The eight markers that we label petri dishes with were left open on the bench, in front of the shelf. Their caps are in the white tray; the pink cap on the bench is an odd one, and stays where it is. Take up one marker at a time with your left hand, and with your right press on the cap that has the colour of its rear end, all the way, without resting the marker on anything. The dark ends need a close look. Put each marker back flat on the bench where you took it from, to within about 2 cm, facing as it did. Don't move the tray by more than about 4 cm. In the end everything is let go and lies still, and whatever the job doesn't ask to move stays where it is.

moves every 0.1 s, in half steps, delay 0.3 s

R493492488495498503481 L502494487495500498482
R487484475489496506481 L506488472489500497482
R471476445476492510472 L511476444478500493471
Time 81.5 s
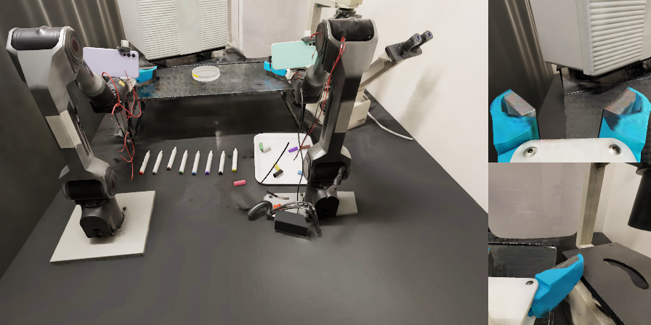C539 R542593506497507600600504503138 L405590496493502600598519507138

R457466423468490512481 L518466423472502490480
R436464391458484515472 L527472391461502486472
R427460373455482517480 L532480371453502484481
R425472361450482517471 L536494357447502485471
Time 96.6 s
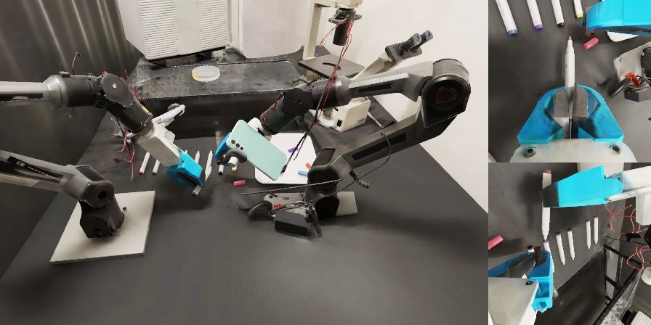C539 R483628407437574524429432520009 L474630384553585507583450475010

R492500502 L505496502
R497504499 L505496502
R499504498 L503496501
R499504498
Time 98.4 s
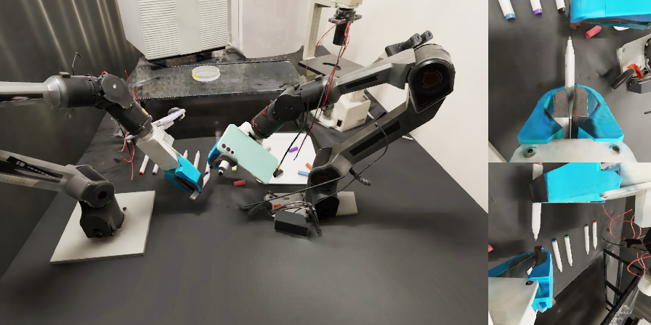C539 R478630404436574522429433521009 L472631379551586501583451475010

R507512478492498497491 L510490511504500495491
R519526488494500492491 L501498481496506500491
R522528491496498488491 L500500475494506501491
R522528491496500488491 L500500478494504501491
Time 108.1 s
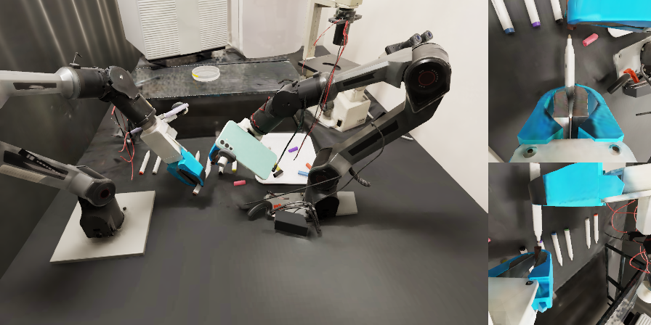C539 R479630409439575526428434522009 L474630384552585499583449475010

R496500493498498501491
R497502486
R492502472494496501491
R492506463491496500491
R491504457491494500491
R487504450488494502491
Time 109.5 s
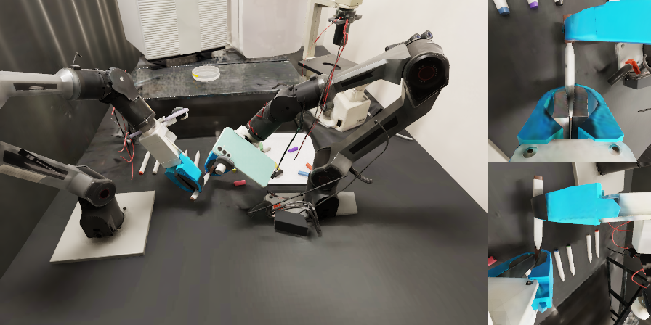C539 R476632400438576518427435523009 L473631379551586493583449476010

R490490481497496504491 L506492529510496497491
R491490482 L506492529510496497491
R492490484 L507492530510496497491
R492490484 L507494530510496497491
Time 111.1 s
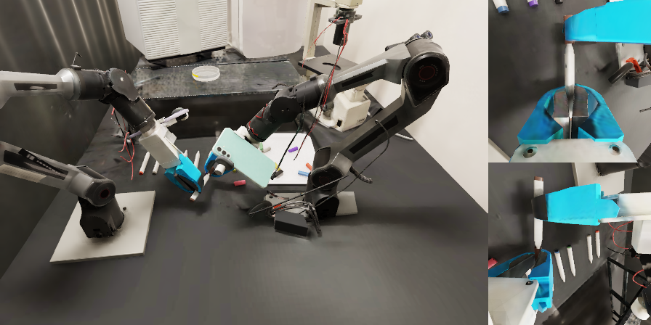C539 R476632399438577518427436524009 L473631379551586493582449476010

R507486526507502501491 L505494522506496499491
R505488522 L503494514
R503490514 L501496506
R503492505
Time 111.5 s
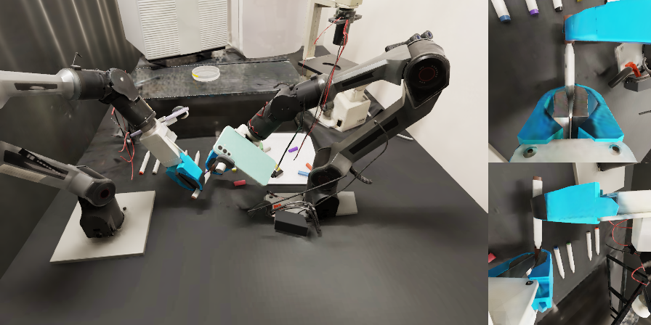C539 R477632402438576520427435523009 L474631381552585496582449475010

R503494501 L500498496
R503496501 L499498494
R503496501 L499500494
R504498500497504499491 L498502492
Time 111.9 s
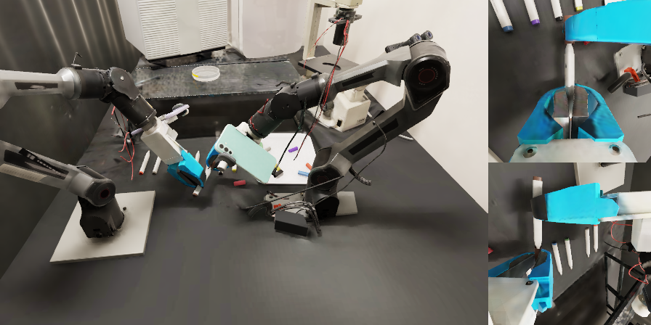C539 R477631404438575521427434520009 L474630383552585498582449475010

R508502503495508498491 L496506480494504501491
R506502503495508498491 L496504480494504501491
R504502503 L496506480494502501491
L495506482494502501491
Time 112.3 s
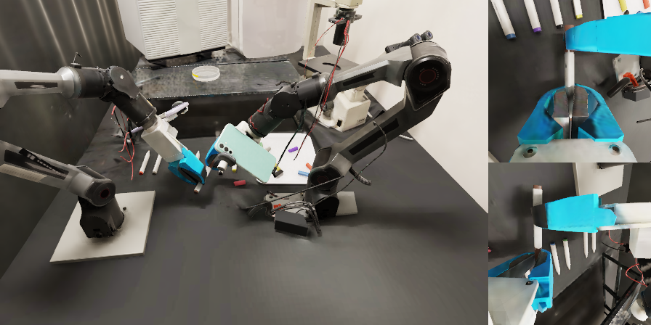C539 R477630404437575521427434519009 L474630386552585501583449475010

L495506482494502501491
R500500504 L496506484494500501491
L496506484
L497506486
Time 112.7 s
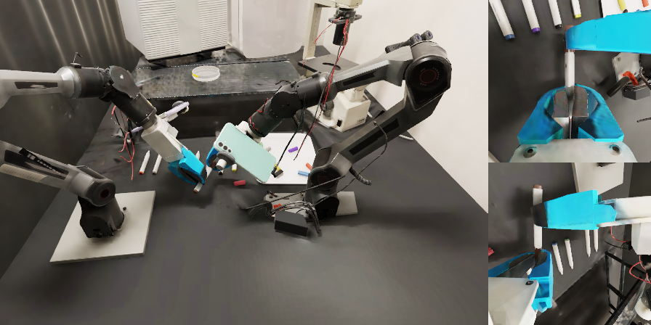C539 R477630403438576521428435523009 L474629385553585500582449474010

L497504486
R496500493498498501491 L497504486
R492498481496496502491 L498504488
R490498472495494503491 L496504488
R487498466495494503491 L498504492
R485496467496494505491
R484494470497492504491 L499502507
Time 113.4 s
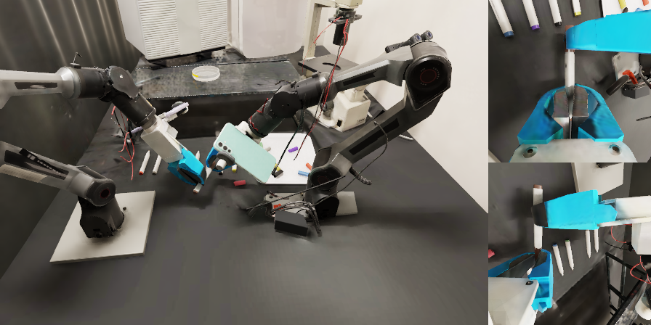C539 R477631402438576520428435524009 L474629384553585499582449475010

R485490481500492504491 L499502516
R486490487503492505491 L501500520507500501491
R485490490503492505491 L500500518507500501491
R485490490503492505491 L500500518507500501491
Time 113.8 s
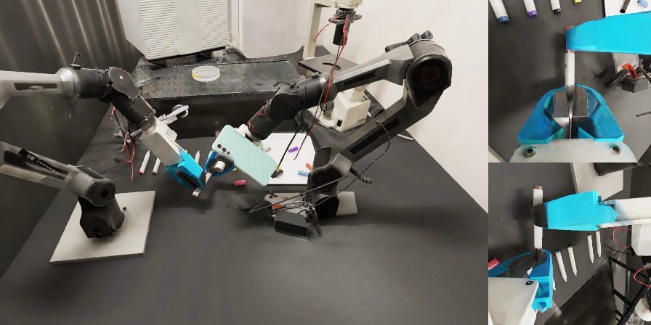C539 R477631399439577517427437527009 L474630381553585495582448477010

R485490490505492504491 L501498520506498499491
R486488491505492504491 L501498520506498499491
R486490491503494505491 L500498518506500499491
R487490493503494505491 L500498518506498499491
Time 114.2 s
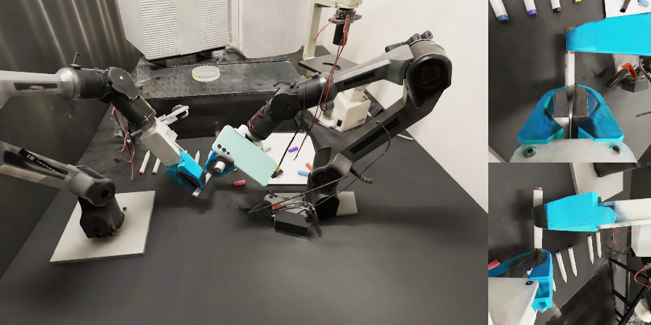C539 R477632398439577516427437527009 L474630381552585495582448477010

R487490493505494504491 L501498520506498499491
R488490495504494503491 L502498521506498499491
R490490498504496503491 L501498524509498500491
R491490500504496503491 L502496526509498500491
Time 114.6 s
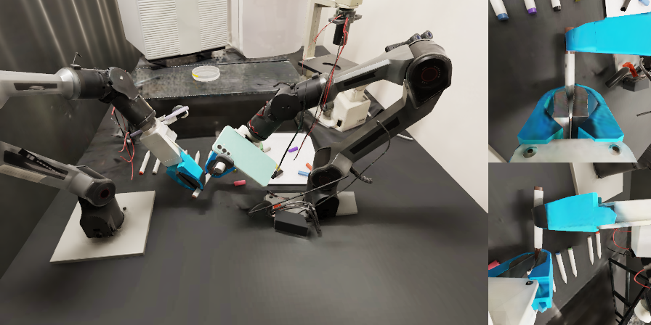C539 R477632398438577516427437527009 L474630380552585494582448477010

R491488500504496503491 L502496526508498498491
R491488500504496503491 L502496526508498498491
R491490500504496503491 L502496526510498497491
R491490500504496503491 L502496526510498497491
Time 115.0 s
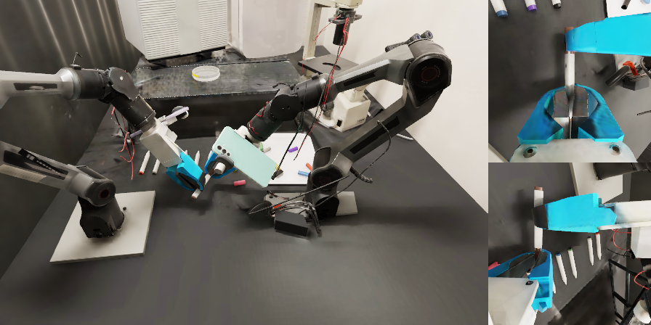C539 R477632397438577515427437526009 L474630380552585494582448477010

R491490500504496503491 L502496526509498500491
R491488500504496503491 L502496526509498500491
R494490501 L502496526509498500491
R494490501 L503496528511498499491
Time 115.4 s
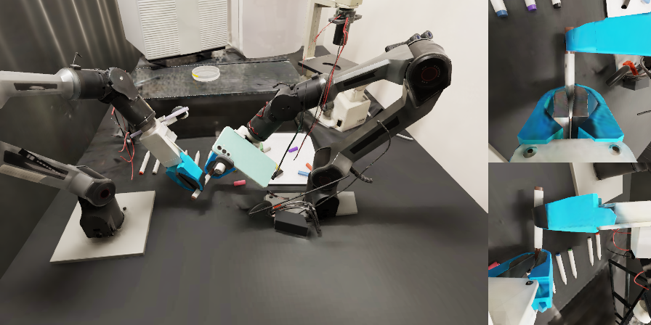C539 R477632397438577515427437526009 L474630380552585494582448477010

R494492501 L503496528511498499491
R495492503 L503496528511498499491
R495492503 L501496529509498500491
R495492503 L501496529509498500491
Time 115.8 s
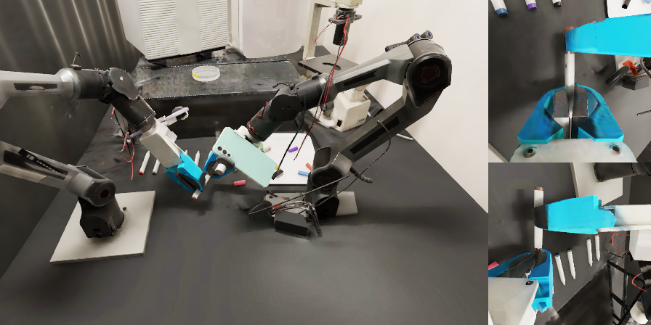C539 R476632397438577515427436524009 L474630379552585494582448477010

R495492503 L501496529511498499491
R496494502 L502494530511498499491
R496494502 L501496529511498499491
R496494502 L501496529511498499491
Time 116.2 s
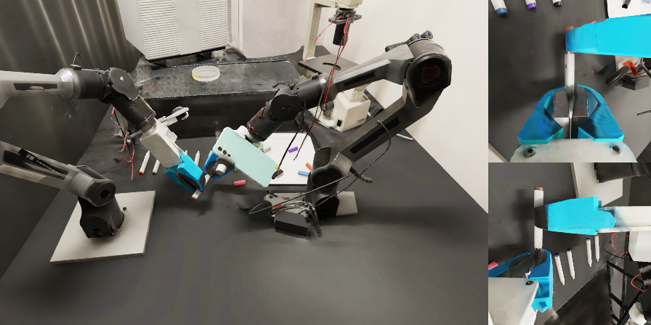C539 R476632397438577515427436523009 L474630379552585494582448478010

R496494502 L501496529511498499491
R496494502 L501496529511498499491
R496494502 L501496529511498499491
R496494502 L501496529511498499491
R496494502 L501496529511498499491
R496494502 L501496529511498499491
R501494515501504502491 L501496529511498499491
R503494528504506500491 L501496529509498500491
R504494525504506500518 L503496528508500498491
R503496519501506502518 L501496524508500498491
R504498516498508501514 L503494519506500499491
R516514517498508496500 L507492487
